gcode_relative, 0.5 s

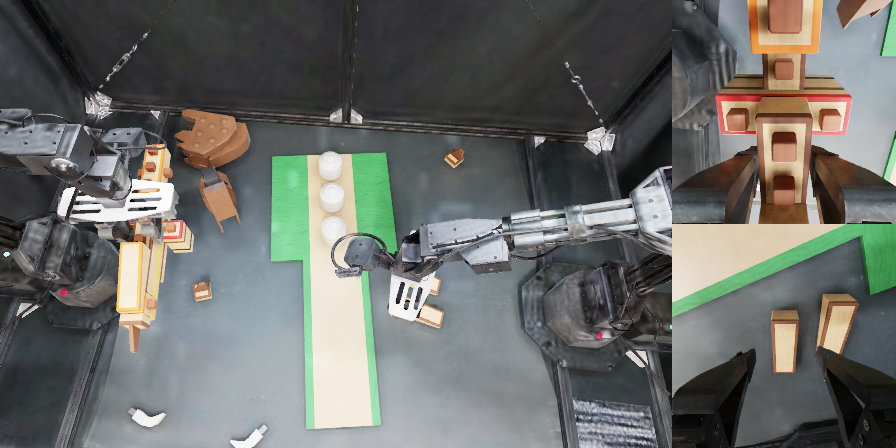R -8 -136 81, 0 2 -100, 97 -25 -1, 52. L 4 291 223, -4 -3 -100, 14 -99 2, 31. Camera -260 -17 867, 44 2 -90, 8 -100 1

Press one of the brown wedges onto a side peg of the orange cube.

T1 G91 G1 X0.5 Y0.2 Z-10.5 A-0.1 B0.1 C0.2 S52.9
T2 G91 G1 X0.0 Y0.0 Z0.0 A0.0 B0.0 C0.0 S0.0
